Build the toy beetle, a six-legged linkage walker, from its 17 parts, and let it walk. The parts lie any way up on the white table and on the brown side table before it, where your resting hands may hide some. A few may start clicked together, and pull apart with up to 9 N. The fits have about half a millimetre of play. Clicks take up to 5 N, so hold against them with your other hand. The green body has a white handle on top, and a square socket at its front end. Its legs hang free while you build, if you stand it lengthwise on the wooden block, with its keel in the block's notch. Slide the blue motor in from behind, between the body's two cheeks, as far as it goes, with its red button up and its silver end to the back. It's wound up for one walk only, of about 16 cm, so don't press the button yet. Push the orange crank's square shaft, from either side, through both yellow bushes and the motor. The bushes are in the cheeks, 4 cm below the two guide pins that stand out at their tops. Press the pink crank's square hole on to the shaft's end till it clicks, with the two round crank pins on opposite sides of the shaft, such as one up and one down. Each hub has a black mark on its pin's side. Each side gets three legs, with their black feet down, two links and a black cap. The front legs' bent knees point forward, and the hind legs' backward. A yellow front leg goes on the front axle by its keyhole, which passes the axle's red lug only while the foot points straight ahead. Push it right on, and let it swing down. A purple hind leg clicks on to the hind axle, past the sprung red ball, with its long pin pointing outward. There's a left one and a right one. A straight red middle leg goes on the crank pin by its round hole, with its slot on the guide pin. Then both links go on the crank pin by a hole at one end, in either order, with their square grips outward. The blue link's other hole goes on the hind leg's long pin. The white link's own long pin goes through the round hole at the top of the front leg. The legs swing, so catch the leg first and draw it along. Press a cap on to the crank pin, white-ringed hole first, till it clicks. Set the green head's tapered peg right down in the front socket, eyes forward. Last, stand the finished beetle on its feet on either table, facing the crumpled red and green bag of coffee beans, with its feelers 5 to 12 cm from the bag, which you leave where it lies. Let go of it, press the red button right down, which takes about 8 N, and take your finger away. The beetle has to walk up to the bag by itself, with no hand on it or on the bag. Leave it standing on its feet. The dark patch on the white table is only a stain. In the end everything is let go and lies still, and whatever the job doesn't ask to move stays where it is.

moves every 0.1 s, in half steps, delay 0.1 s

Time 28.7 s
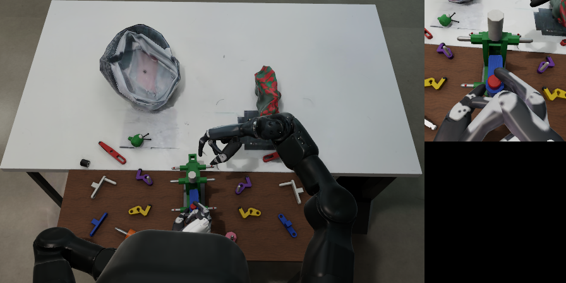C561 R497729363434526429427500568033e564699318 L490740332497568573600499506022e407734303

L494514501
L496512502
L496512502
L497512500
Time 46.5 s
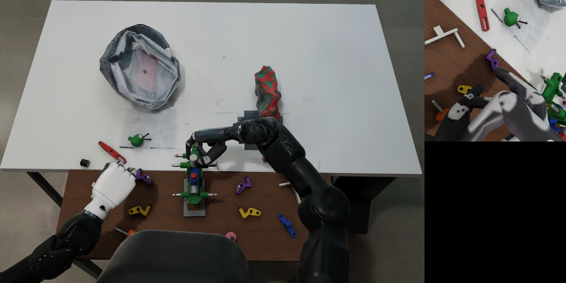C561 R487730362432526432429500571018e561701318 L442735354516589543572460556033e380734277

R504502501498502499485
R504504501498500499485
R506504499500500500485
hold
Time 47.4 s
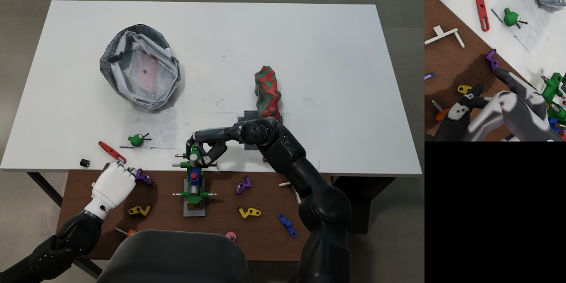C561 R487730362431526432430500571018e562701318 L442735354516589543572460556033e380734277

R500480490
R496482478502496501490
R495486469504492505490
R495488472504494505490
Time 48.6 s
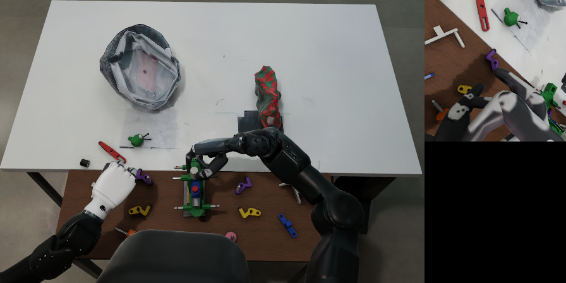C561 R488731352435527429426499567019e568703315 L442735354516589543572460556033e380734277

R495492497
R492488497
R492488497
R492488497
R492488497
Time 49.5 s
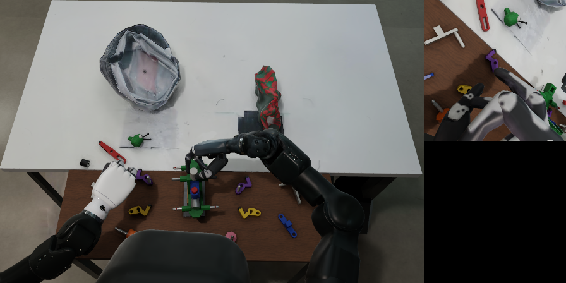C561 R488730352435526429426497567019e569703315 L442735354516589543572460556033e380734277

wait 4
R498490503502504501490
R495482507503506502490
R498486503
R503496502
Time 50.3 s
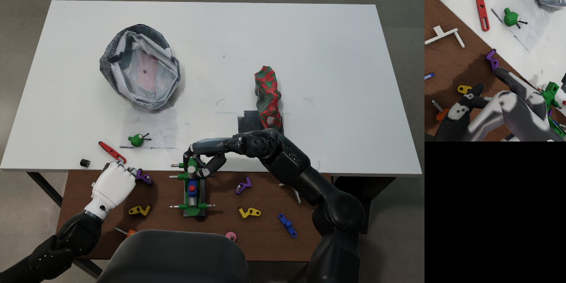C561 R486728352434526430427495568019e569703315 L442735354516589543572460556033e380734277

R503502502
R503502502
R503502502
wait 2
R502506501
R502512501
R500512500
R501508498
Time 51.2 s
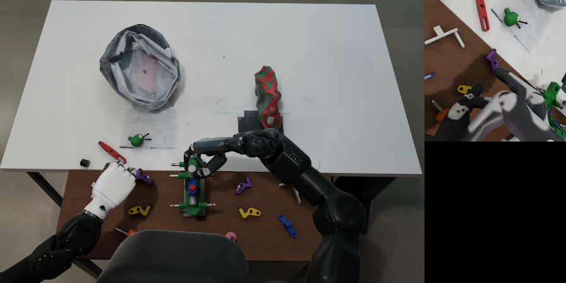C561 R487728352433527431427495568019e569703315 L442735354516589543572460556033e380734277

R500504497
hold
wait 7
R500502500
R503506500500496500490
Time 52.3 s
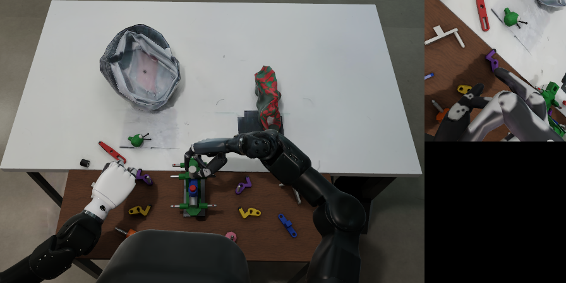C561 R487729352433527431427495569019e569704315 L442735354516589543572460556034e380734277

R503510500
R502512501
R501512498
R500510497
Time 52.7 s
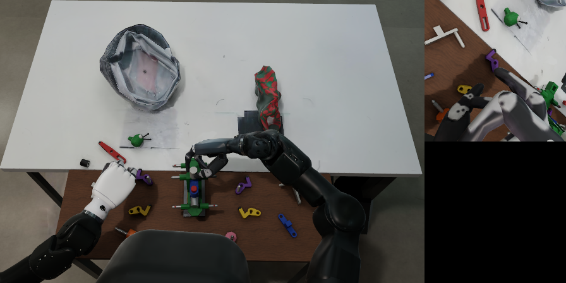C561 R487730352434527430426495567019e569704315 L442735354516589543572460556034e380734277

R500512500
R499512502
R499508502
R499504502
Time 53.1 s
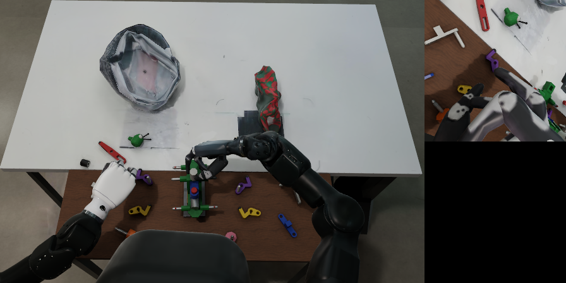C561 R487732352434527429426495567019e569705314 L442735354516589543572460556034e380734277

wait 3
R499504502
R500506503
R502506501
R500506500
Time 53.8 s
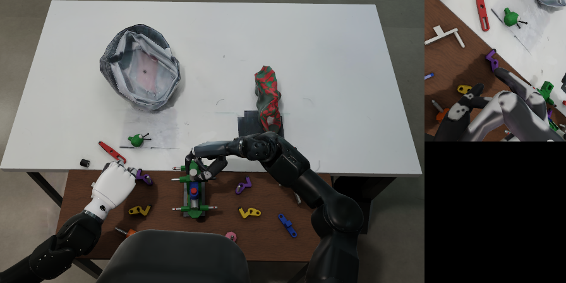C561 R487733352434527429426495567019e569705314 L442735354516589543572460556034e380734277

R502504501
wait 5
R502500501
R502500501500500500524
R502500501500500500524
R503500500500500500515
R501500496498498499505
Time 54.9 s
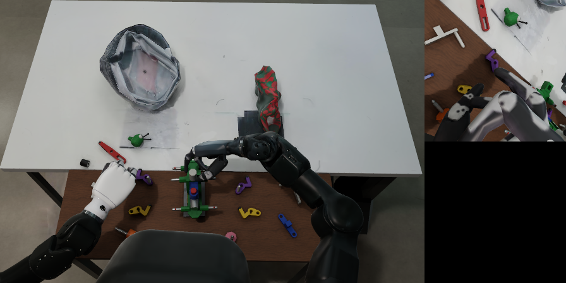C561 R487733353434527430426494567031e569706314 L442735354516589543572460556034e380734277

hold
hold
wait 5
R519494518
R536486538
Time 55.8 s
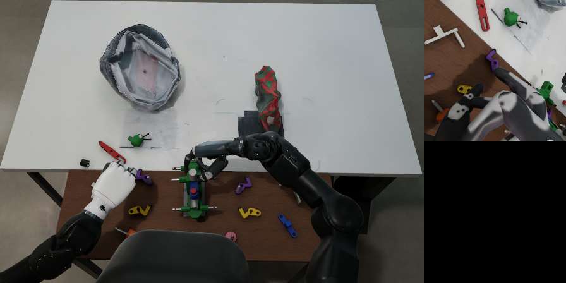C561 R488733352435527429426495567032e569705314 L442735354516589543572460556034e380734277

R546480550
R544474549
R538486502506496495509
R534498460513492489509
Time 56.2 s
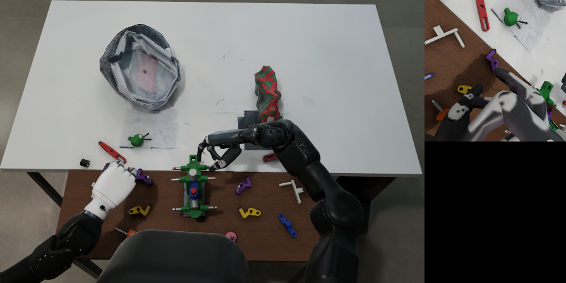C561 R497730359435527429425496566033e569702315 L442735354516589543572460556034e380734277

R536506440514490488506
R547528448514494488509
R548542451515496489508
R544548448515498489506e559534456
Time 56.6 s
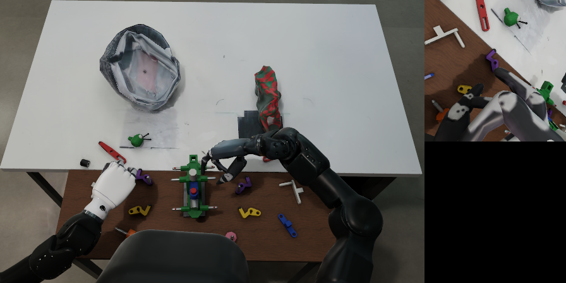C561 R501731349443539427420494559041e578702311 L442735354516589543572460556034e380734277

R534536463510500493500e542530466
R531544463508500496507
R532554462515500493506
R537562455514500490505
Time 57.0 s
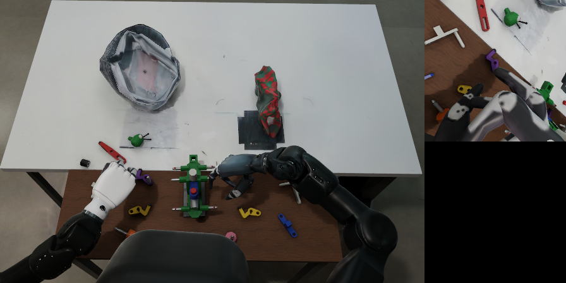C561 R506739342447549431418492557045e586707305 L442735354516589543572460556034e380734277

R529546467509500494500
R527548470508502496500
R529558469513502495500
R531562463515502493500
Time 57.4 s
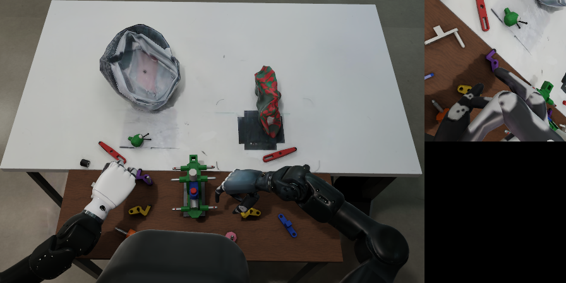C561 R511748336450558436418490556046e592711298 L442735354516589543572460556034e380734277

R526552467507502493500
R520544475505502496500
R516540484507502497500
R513536485506502499500
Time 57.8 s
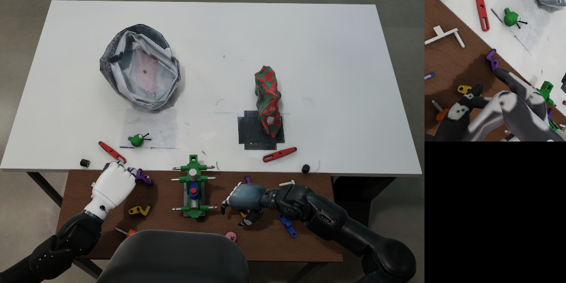C561 R515758331452565442418489556046e596715292 L442735354516589543572460556034e380734277

R512532484504502498500
R510526485
R508520489503502500500
R507516493504502498500
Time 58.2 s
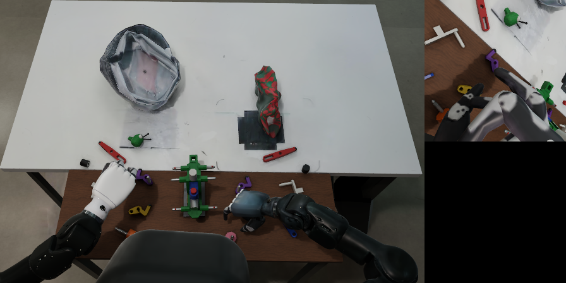C561 R517763329452567444418488556046e598718289 L442735354516589543572460556034e380734277

R506516492
R506514495503500500500
R506516495504500498500
R506512495
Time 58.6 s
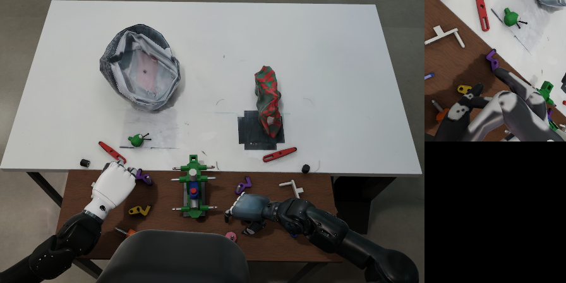C561 R518766328452569446418487556046e598719287 L442735354516589543572460556034e380734277

R502504497
R503500500
R502500501
hold
R493510493
R489518485
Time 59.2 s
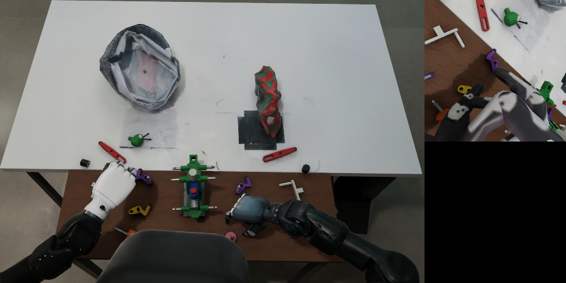C561 R518767328453570446418488556046e598720286 L442735354516589543572460556034e380734277

R485520480
R486516482
R487512488
R488510489
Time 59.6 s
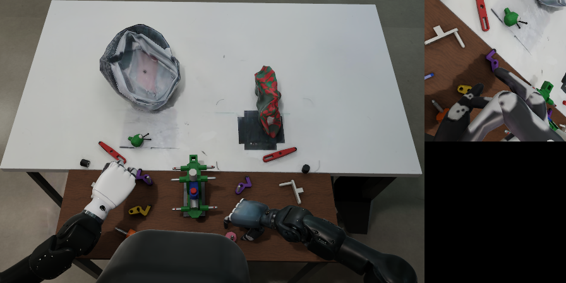C561 R517770325453570446418488556046e598722285 L442735354516589543572460556034e380734277

R488510489
R488510489
R487512488
R489508492
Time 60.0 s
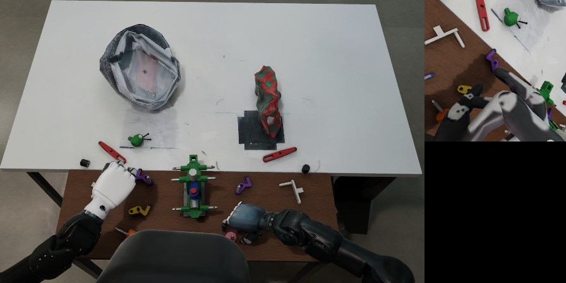C561 R516772323453570446418488556046e597723284 L442735354516589543572460556034e380734277

R491504496500500503460
R496500499500500503460
R497500498500500500473
R498500499500500500473
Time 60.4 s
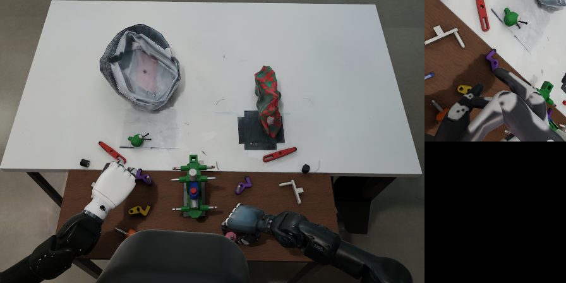C561 R515773323453570447418487556031e597724284 L442735354516589543572460556034e380734277

R497498500500500500473
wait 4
R498486499 L497514488485500490500
R498470499 L495528477472500480500
R502462501 L487532473469496478500
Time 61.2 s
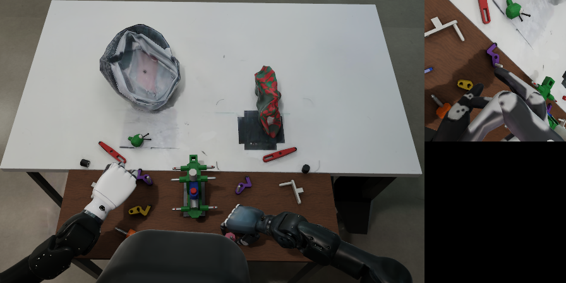C561 R514772322452569446418488556031e597724284 L443737352522591536571460558034e379734276

R504458505 L483532473469496478500e494510471
R507474505 L483534473469496478500e496512468
R507488505 L483536473469496478500
R505498503 L484538471466496478500
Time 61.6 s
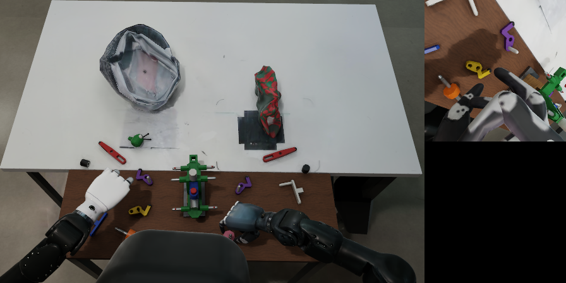C561 R513766322452569446418487556031e598722286 L441743347538591516563462568034e378735272

R503500502 L485536472469496478500
R503500502 L484534474469496478500
R504500501 L485536472467498477500
R504500501 L483536473469498478505e495506472
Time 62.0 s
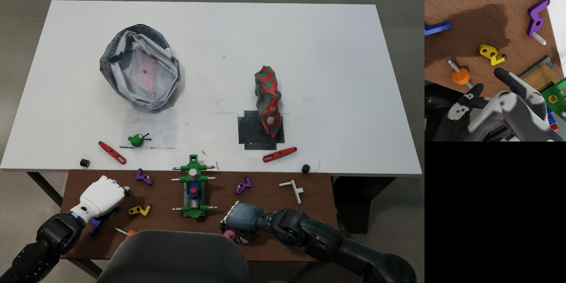C561 R513766322452569446418487556031e598721286 L440751341553584494557469576034e376735267

L483536473471498479505e497508473
L485536472469496478500
L487538471466498478500
L486536475471498479500
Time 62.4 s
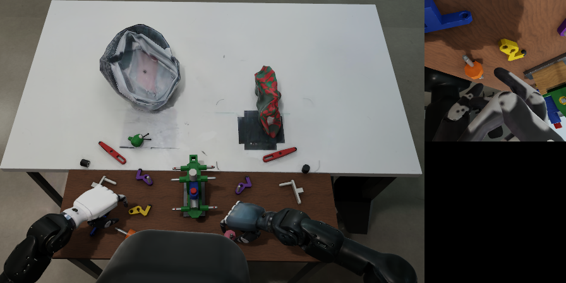C561 R514766322452570446418487556031e598721286 L437757335567571477552478583035e375736262

L487532481476498483500
L490524483479498488500
L493514490487498493500
L495512489490500493500
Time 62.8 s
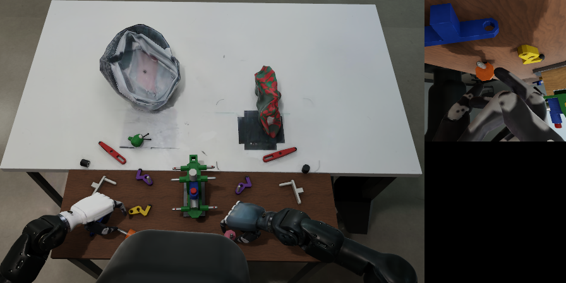C561 R514766322452570446418487556031e598721286 L436763331574558467549486586035e375736260

L497512488489500492500
L495514489487500493500
L495512489490500493500
L495512489490500493500
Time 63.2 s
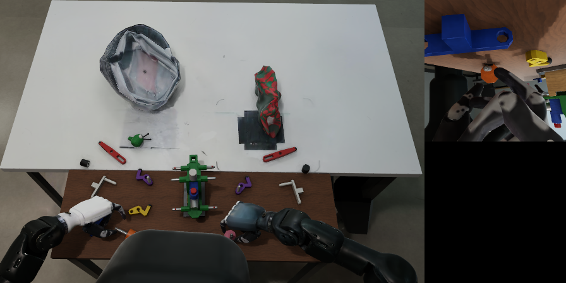C561 R514766322452570446418487556031e598721286 L435765330577552464548489587035e375737259

L497514488489500492500
L497510490492500497500
L498506496
hold
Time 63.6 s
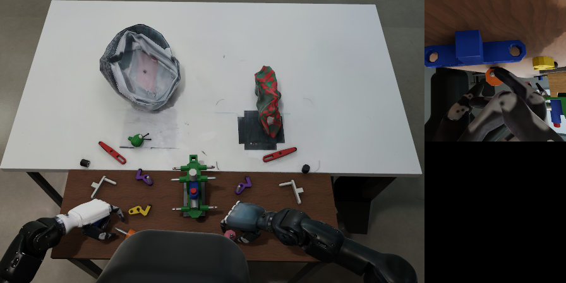C561 R514766322452570446418487556031e598721286 L434766328579547462547492588035e375737258

hold
L511506491
L520508485
L524510483
L522510486
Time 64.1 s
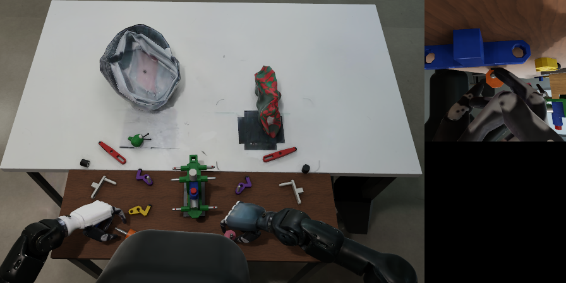C561 R514766322452570446418487556031e598721286 L436767327579547462547493588035e375738257

L517506490
L515504493
L513506495
L515508493
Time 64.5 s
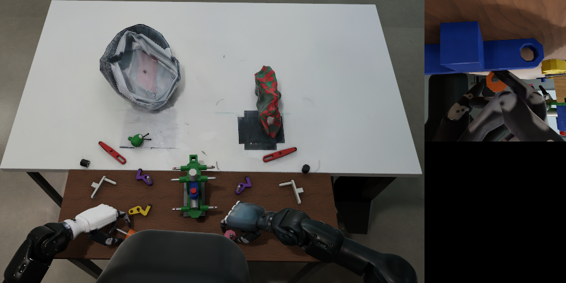C561 R514766322452570446418487556031e598721286 L439769325579547461547493588035e377739256

L515508493
L511504495
L507502497501500498461
L503500500501500498461
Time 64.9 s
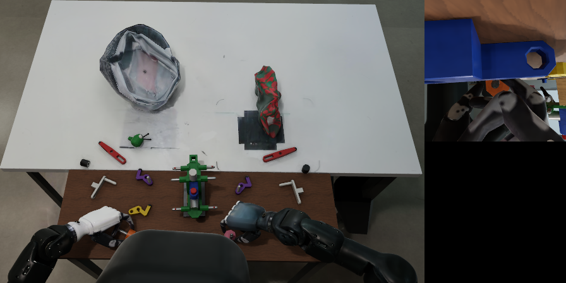C561 R514766322452570446418487556031e598721286 L441770324579547461547493588033e378741256

L500500500500500500473
L502500501500500500473
L502500501500500500473
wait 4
R505476528490510507490 L501476498
R510454554478520516490 L500450497
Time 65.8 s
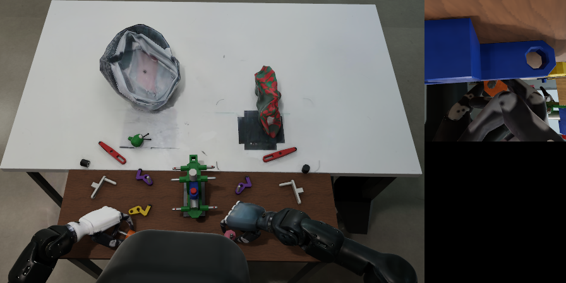C561 R514765322451568445419488557031e598721286 L441770324580546461547493588031e377740256

R516452570478524516490 L495436489505508489490
R515460562480524515490 L485436487510512480490
R509466553477524515490 L482446484506512475490
R506468551477524515490 L482454487501512471490
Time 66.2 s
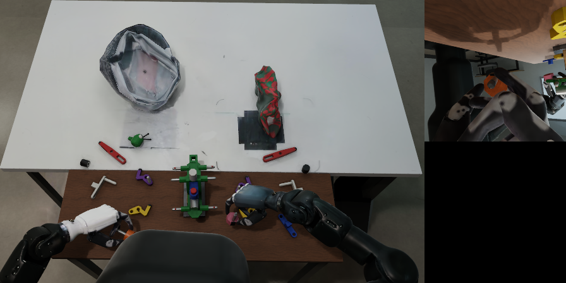C561 R516756333434550444431489571031e598718288 L442758321581538456553485584031e375738256

R505472548477526515490 L490456500498508469490
R501474543476524517490 L496458509492506470490
R498478538476524517490 L511462530486496478490
R498480538476524517490 L524462552482486484490
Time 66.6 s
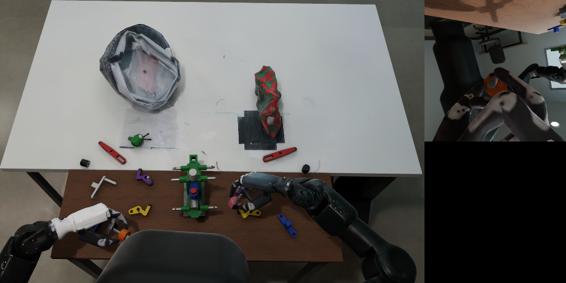C561 R517750342419532450446495584031e596718290 L441749320585518451552478582031e374737256

R497482532476522517490 L535470562485476494490
R498486530476522517490 L539480565490470503490e526518539
R494494518485514511490 L528486537498484503490e520514524
R494496515485514511490 L530488537499484504490
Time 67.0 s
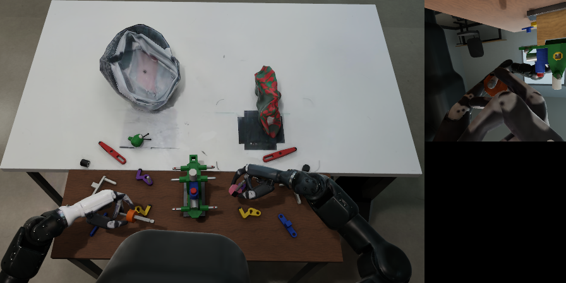C561 R517746348410514459460504591031e594719291 L446746331593511464537487592031e378739263

R493490520478520516490 L532496555498472513490
R495492524476524517490 L540496561502470514490
R495498521476522517490 L546498560505474513490
R493502513485514511490 L534496539503486507490
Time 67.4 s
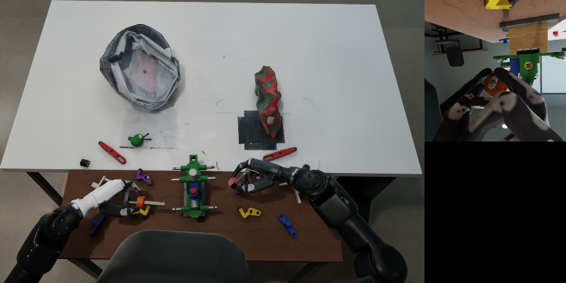C561 R517742352404499471471514595031e593721291 L450749342596524482520491598031e386743269

R493504510485514511490e500494503 L552486540499480492490e675582530
R492500511480518515490e503492502 L548498554505476503490
R501502513485514507490 L542490540506484499490
R503498517484518508490 L538490515
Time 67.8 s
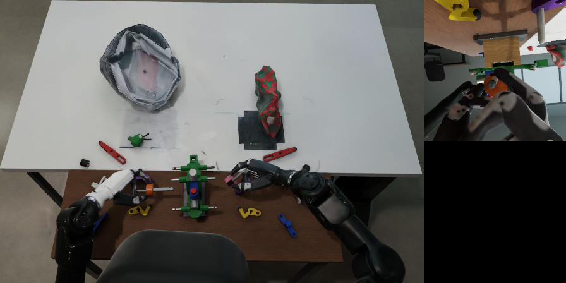C561 R514743353403487482479524595031e592722291 L457750351596529497506490599031e413757274

R497498515477522515490 L524494507
R490504510476524517490e502500497 L514496505e537504507
R486512502473522517490e508492499 L506496502e534504504
R492510504477522515490 L502496501
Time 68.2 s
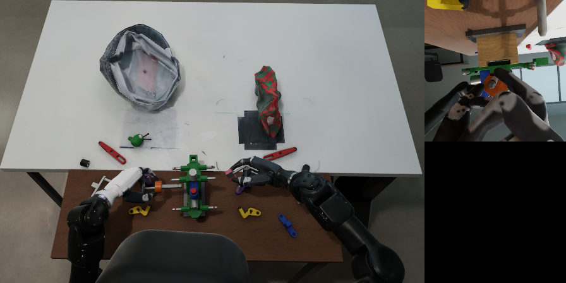C561 R513742356403474502491539592031e592722291 L461750352596529498505489599031e421758276

R497502510480524515490
R492510501476522517490e503506492
R489518495474522516490 Le518502503
R491518496477524515490 Le520502502
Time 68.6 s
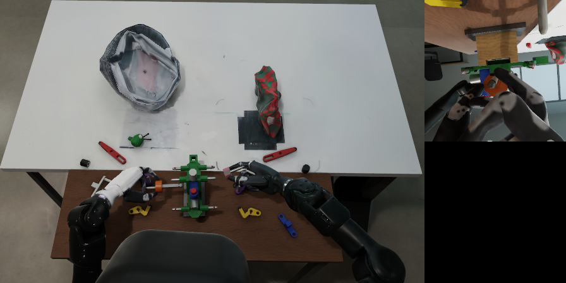C561 R512742358410464523501553585031e593723290 L461749352596529498505489599031e423759276

R484522491476522517490 L503496502
R475532480472520519490e495522487
R475536477472522519490e496520485
R476532478478518514490
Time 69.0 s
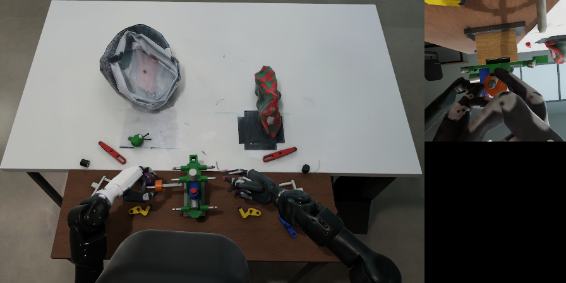C561 R510746357421460545507568573031e592728287 L461749353596528498505489599031e425759276

R475528480485514511490
R477520481490508507490
R473512486494502505490e496492512 Le514502500
R473504493e498478523 Le514502500
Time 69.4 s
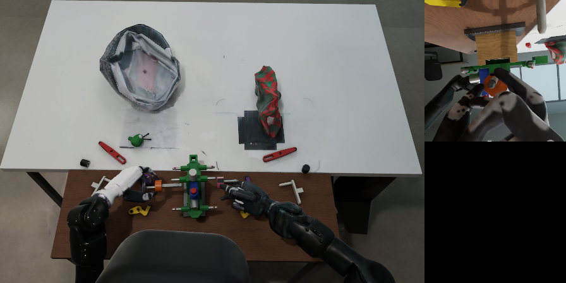C561 R506751353428460556508576565031e590731284 L461749353596529498505489599031e426759276

R480490503
R490484510
R488496503
R484500501e496488517
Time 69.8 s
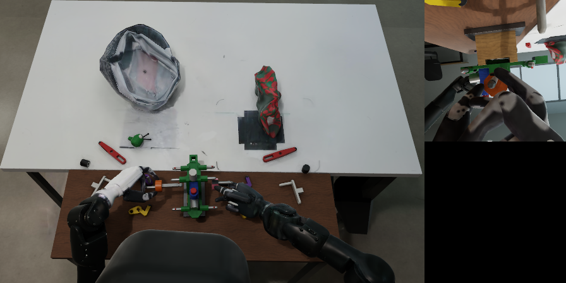C561 R503751353428460556508576565031e590729287 L461749353596528498505489599031e427759276

R480498500e494488518
R482494502
R485492504
R488498499
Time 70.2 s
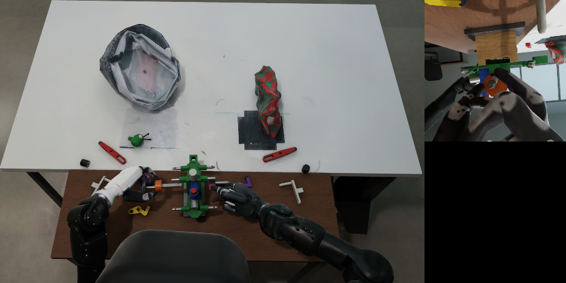C561 R500751353428460557508576564031e589728289 L461749353596528498505489599030e427759277

R493498500
R496500499
R496500499
hold
